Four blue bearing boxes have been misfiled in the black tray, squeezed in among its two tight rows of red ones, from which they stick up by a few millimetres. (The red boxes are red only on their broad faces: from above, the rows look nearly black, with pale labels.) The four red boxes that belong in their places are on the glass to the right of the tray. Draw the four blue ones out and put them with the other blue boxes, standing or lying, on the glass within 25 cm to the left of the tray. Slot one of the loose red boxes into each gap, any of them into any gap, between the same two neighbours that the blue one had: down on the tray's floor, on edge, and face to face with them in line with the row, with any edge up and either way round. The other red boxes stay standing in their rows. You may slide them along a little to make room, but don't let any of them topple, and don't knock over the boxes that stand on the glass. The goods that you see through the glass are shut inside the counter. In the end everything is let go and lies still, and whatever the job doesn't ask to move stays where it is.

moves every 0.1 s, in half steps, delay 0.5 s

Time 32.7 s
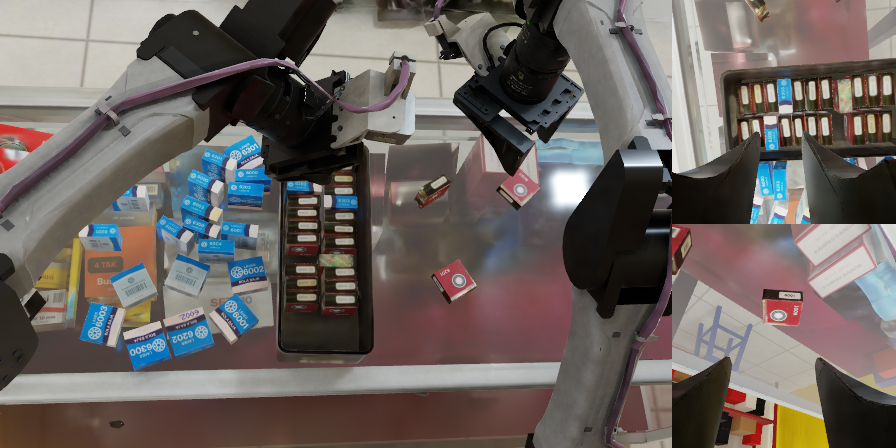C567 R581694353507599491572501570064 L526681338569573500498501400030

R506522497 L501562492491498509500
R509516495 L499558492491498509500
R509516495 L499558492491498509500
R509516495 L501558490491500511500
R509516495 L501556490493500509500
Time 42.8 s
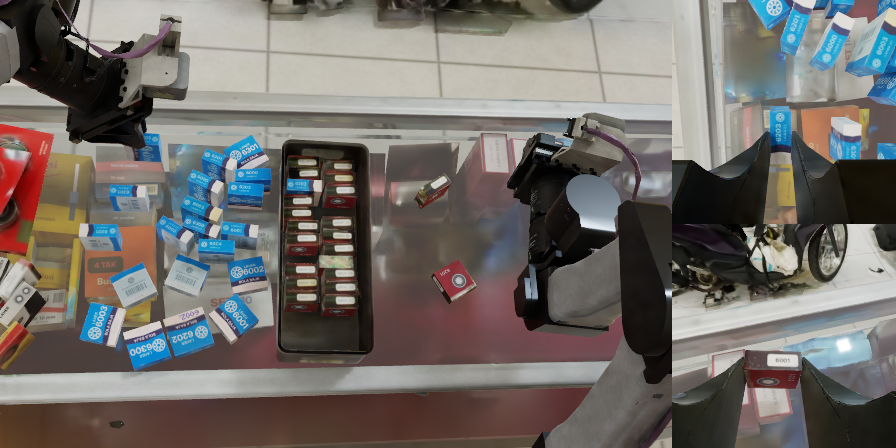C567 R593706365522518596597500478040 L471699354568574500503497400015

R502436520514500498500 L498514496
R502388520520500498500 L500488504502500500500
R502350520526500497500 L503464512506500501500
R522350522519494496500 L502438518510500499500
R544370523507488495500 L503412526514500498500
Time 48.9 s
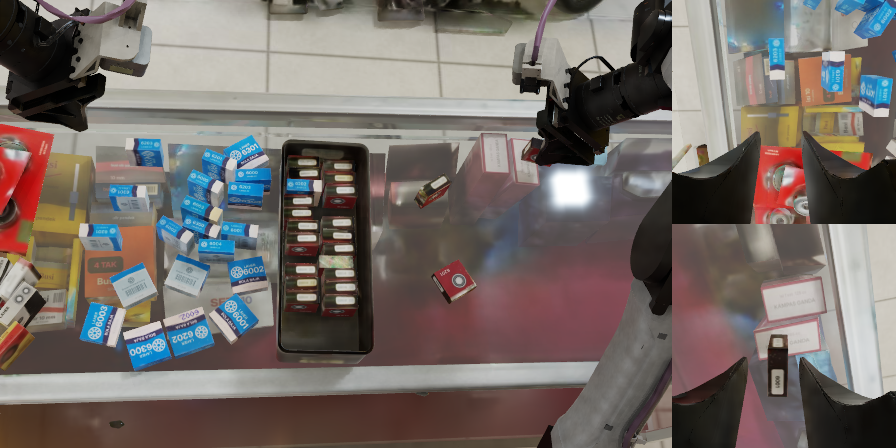C567 R589705363449585510522501598033 L457685353556583499502497400030

R506506499 L498496500
R504506498 L498496500
R507476511504504498490 L498496500
R510446521511502495490 L498496500
R511416527515502494490 L498494500
R513390534517502494490 L498496500
R511380527517502494490 L500496500
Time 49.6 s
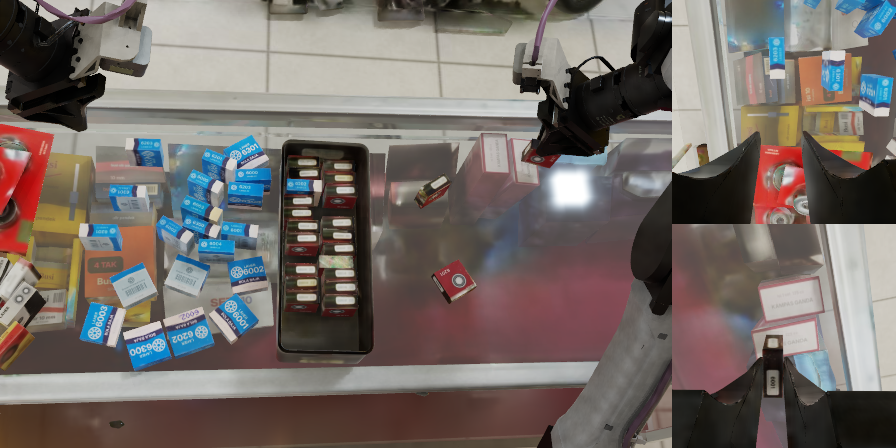C567 R590705363448585511523501597014 L457685353556583499502497400030

R510378523515500494490 L500496500
R461400484504494496490 L500496498
R415420453498488500490 L500496498
R371448428492482499490 L500496498
R340450419496476500490 L500496498
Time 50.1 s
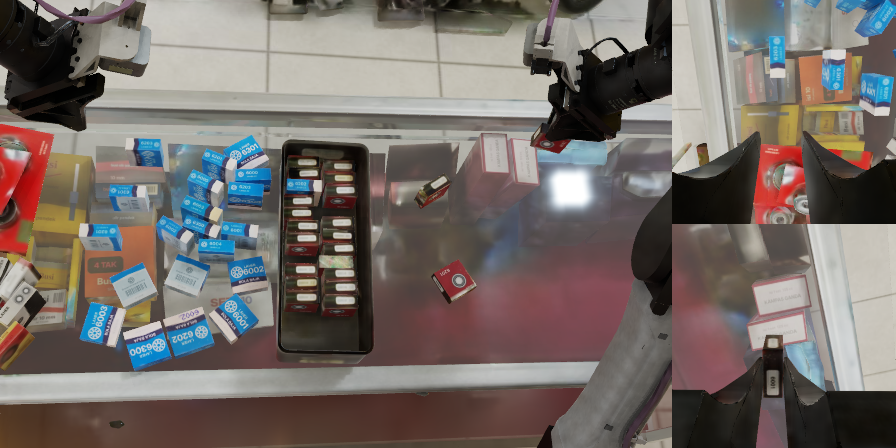C567 R590691366449585514524498597014 L457685353556583499502497400030

R337456428502478498490 L500496498
R346464439506482499490 L500496498
R349470442504486498490 L500496498
R350472440504488498490 L500496498
R350472438504488498490 L500496498
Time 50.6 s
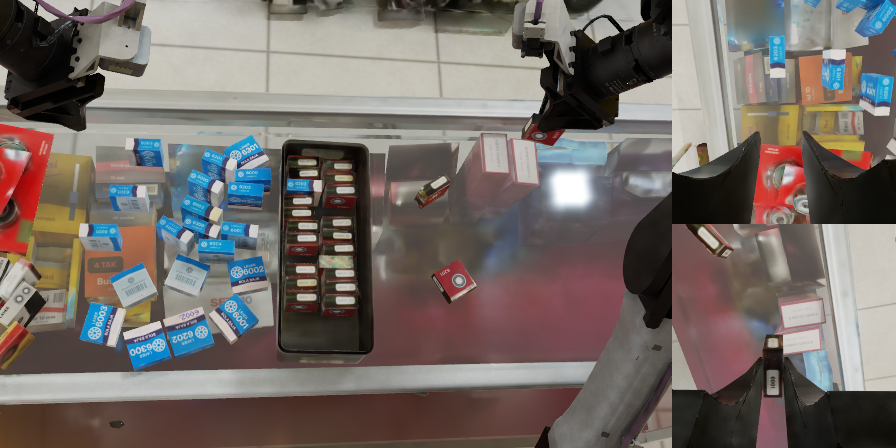C567 R571683355447585504513504599014 L457685353556583499502497400030

R354470436502490498490 L500496498
R381484443500496496490 L500496500
R409496452498502496490 L500496500
R457510469499508494490 L500496500
R488516485501512494490 L500496500
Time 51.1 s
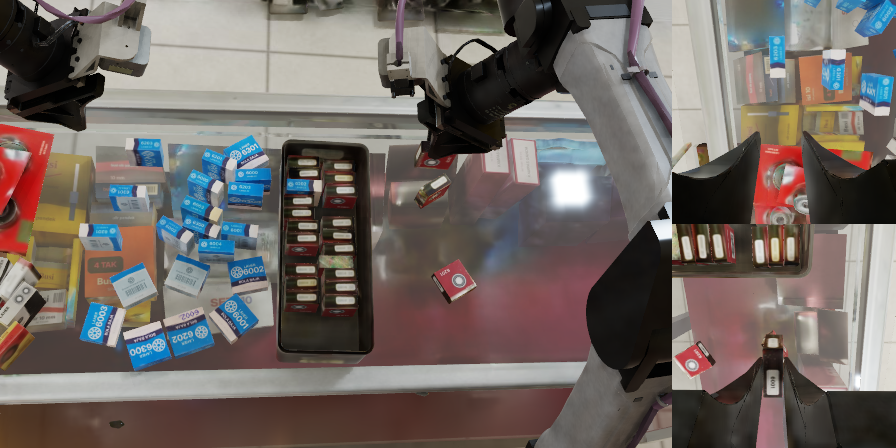C567 R538682345447585497498502600014 L457685353556583499502497400030

R504518496504510496490 L500496500
R508514501506506499490
R505506507510502499490 L500496500
R505500511512500501490 L500496500
R503492508512500501490 L500496500
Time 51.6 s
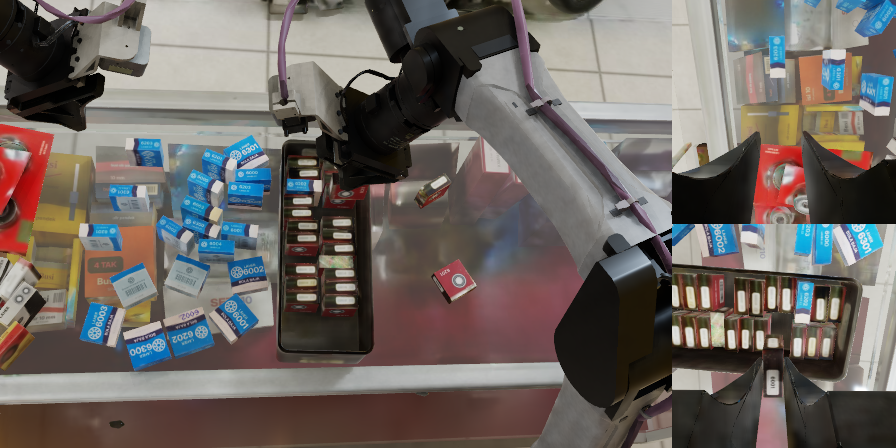C567 R523687338449585493497506600014 L457685353556583499502497400030

R504484504510500499490 L500496500
R504478504510500499490 L500496500
R503476506510500501490 L500496500
R503476506510500501490
R503476506510500501490
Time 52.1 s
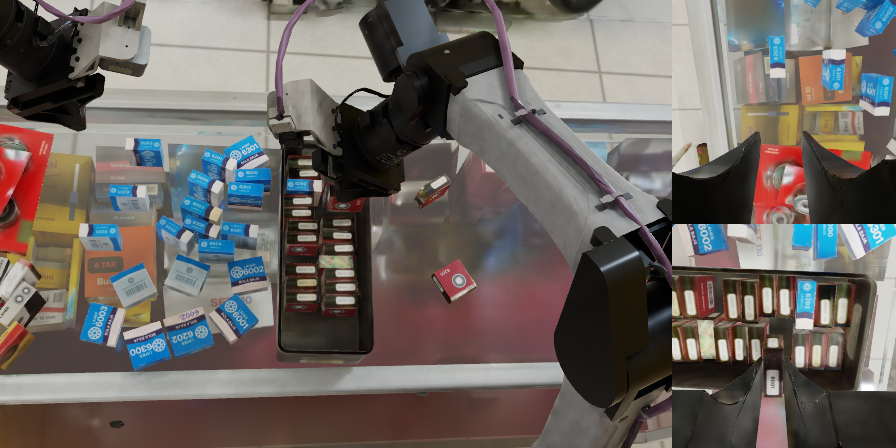C567 R523694338449586495499506600014 L457685353556583499502497400030

R501474506510500501490
R501474506510500501490
R501476506508500501490
R501478506508500499490
R501480506508500499490
